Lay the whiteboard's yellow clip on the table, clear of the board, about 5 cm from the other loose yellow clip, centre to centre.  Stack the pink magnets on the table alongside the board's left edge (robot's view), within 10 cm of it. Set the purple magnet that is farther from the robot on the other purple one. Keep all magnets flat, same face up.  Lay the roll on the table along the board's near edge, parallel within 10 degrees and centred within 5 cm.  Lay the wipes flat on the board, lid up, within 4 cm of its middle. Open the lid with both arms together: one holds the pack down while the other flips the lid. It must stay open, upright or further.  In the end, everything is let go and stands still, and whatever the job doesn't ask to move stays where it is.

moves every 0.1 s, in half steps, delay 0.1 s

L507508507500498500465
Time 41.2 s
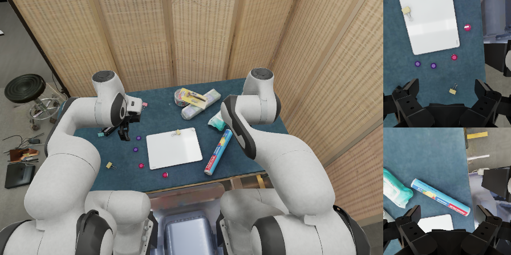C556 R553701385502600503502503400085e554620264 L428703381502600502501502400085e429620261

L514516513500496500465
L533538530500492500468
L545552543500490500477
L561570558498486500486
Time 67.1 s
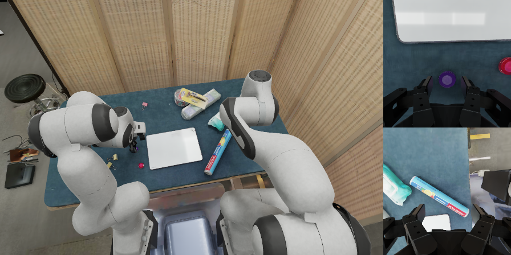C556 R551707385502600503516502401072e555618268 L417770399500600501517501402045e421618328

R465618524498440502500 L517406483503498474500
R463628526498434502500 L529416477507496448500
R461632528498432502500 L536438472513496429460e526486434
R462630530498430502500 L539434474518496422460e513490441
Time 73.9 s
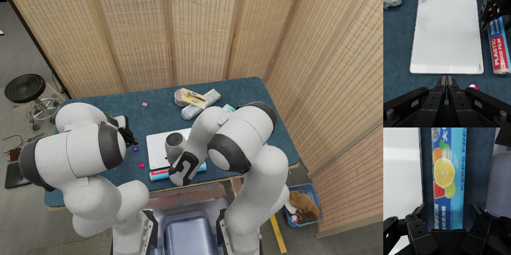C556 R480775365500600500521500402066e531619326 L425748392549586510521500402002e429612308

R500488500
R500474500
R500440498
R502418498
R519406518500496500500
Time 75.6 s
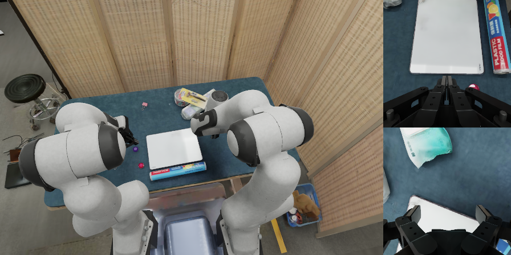C556 R523754420491599511556514418085e547617329 L425748392549586510521500402002e429612308

R574508600505482505500
R574508598505482505500
R574506600505480505500
R560504588505482505500
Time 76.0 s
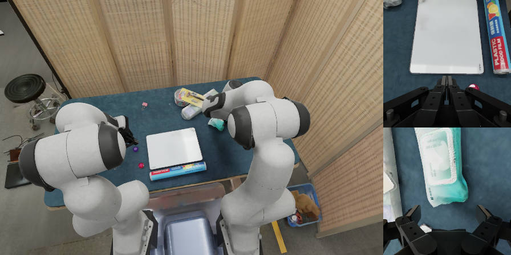C556 R540756440487598515566520428085e550622341 L425748392549586510521500402002e429612308

R550504574503486505500
R530502548501490504500
R519500532502494502500
R506500513
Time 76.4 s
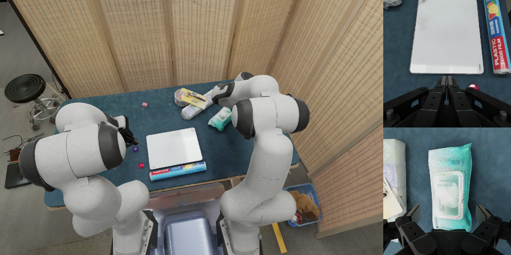C556 R548756451484598515571522433085e554626348 L425748392549586510521500402002e429612308

R499502504
hold
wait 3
R498512502
R498522502
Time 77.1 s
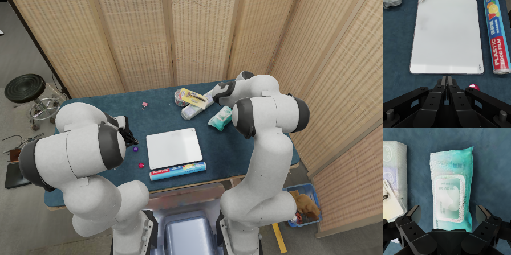C556 R548757452484597516571522433085e554628350 L425748392549586510521500402002e429612308

R497542504
R499552506500498500500
R499546506
R499534504
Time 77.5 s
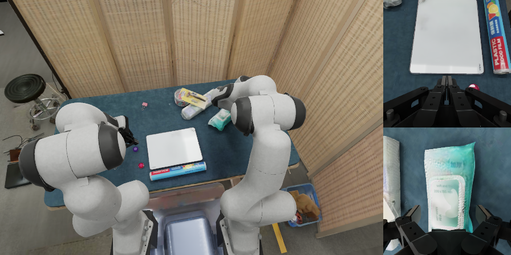C556 R548767452484598515572522434085e554631354 L425748392549586510521500402002e429612308

R498520502
R498520502
R500514502500500502460
R500506502500500502460
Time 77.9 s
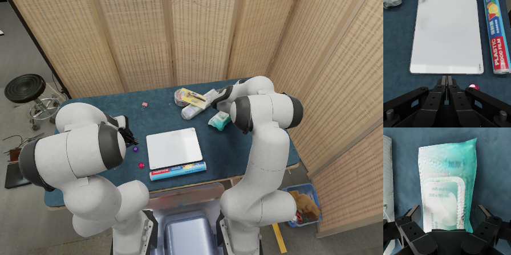C556 R548770452484597515572522434083e555633356 L425748392549586510521500402002e429612308

R500498502500500500460
R500500498500500500460
R500500498500500500460
R500500498500500500460
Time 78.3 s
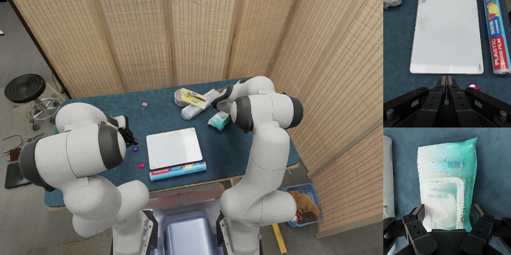C556 R548770452483597515572523434071e555633356 L425748392549586510521500402002e429612308

R500486498
R500470498
R498432500
R496404499
R462402475498508500490
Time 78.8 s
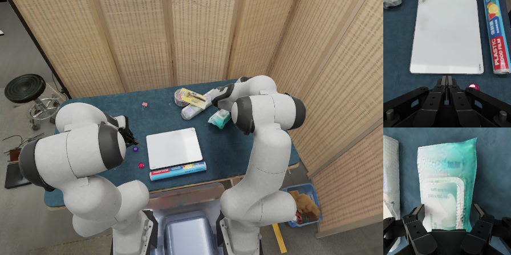C556 R547762452483597516572523434071e554630352 L425748392549586510521500402002e429612308

R431418451498516500490
R397462431500522498490
R391488426502524498490
R395504426502524498490
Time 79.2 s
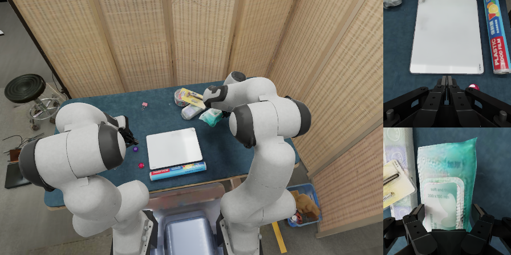C556 R529750440485597517561522424071e549620337 L425748392549586510521500402002e429612308

R397500429502526498490
R393492430502526498490
R393496428500524498490
R395508430502524498490
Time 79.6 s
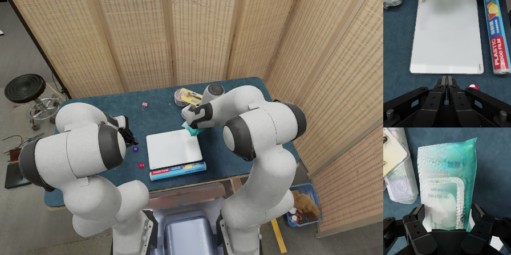C556 R506751424489598519547522414071e543618330 L425748392549586510521500402002e429612308

R396512433502526498490
R396524433502526500490
R396530435502524500490
R410534447502522500490
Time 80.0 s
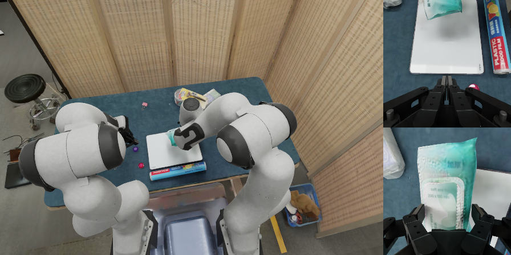C556 R484756408492598520531522407071e536618328 L425748392549586510521500402002e429612308

R421534453502520498490
R448520474502514498490
R466510488502508500490
R490500500
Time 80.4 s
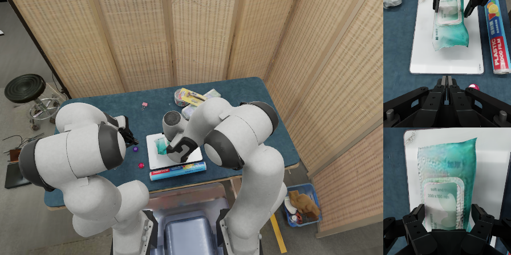C556 R472762400495598521521522405071e529620329 L425748392549586510521500402002e429612308

R497496504
R497496504
R497496504
R497496504
R497498504
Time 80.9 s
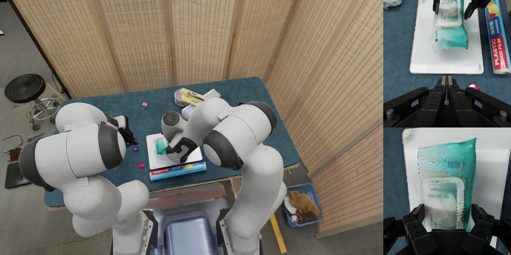C556 R472761401495598522521522405071e529621329 L425748392549586510521500402002e429612308

hold
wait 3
R500512500
R500524500
R500532502
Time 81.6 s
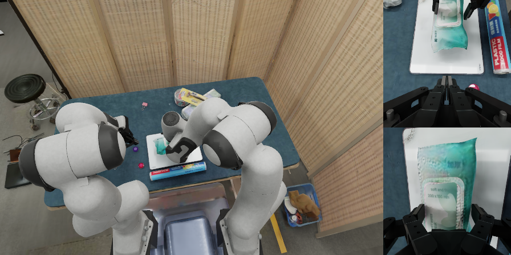C556 R472763401495598521521522405071e527621330 L425748392549586510521500402002e429612308

R500532502
R500522502
R498518500
R498508502
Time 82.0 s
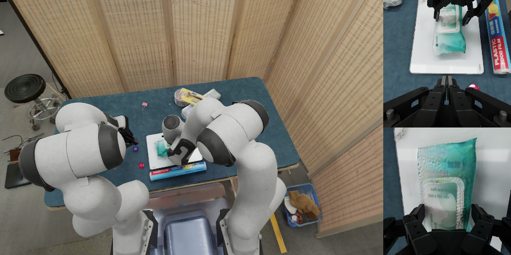C556 R472769401495598522521522405071e525624333 L425748392549586510521500402002e429612308

hold
hold
hold
hold
R500502500500500500514
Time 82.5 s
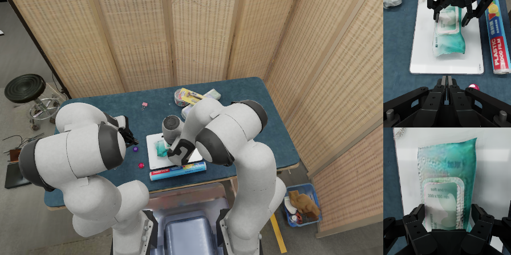C556 R472769401495597522521522405071e524624333 L425748392549586510521500402002e429612308

R500502500500500500514
R500502500500500500514
R502502500500500500507
hold
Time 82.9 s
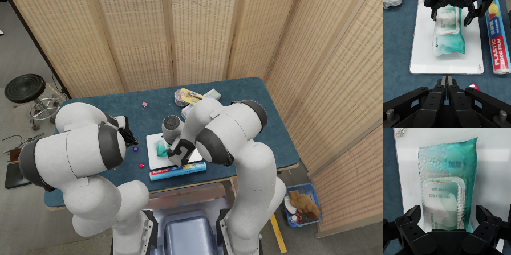C556 R472769401495597522521522405085e524624333 L425748392549586510521500402002e429612308

hold
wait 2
R502490498 L512504502
R504478499 L524508504
R507470505 L551520511
